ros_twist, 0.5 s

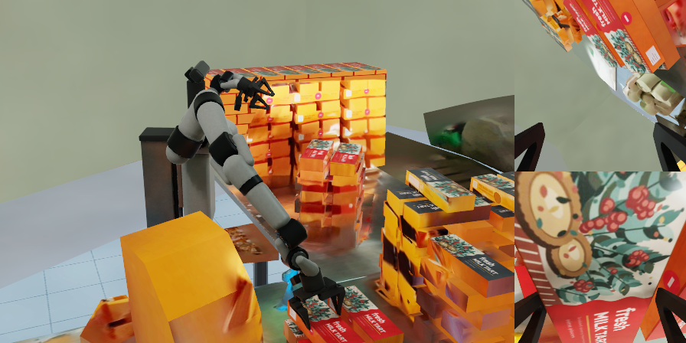R 424 -554 147, 28 -12 -95, 87 45 20, 90. L 263 332 522, 85 -23 -47, -22 66 -72, 89. Base. Camera 301 -1806 1009, -4 94 -34, 100 4 0

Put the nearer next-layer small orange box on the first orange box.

right_twist: {linear: {x: 0.020, y: 0.002, z: -0.010}, angular: {x: -0.19, y: 0.27, z: -0.01}}
right_gripper: {position: 0.090}
left_twist: {linear: {x: 0.000, y: 0.000, z: 0.000}, angular: {x: 0.00, y: 0.00, z: 0.00}}
left_gripper: {position: 0.089}
cmd_vel: {linear: {x: 0.000, y: 0.000}, angular: {z: -0.003}}
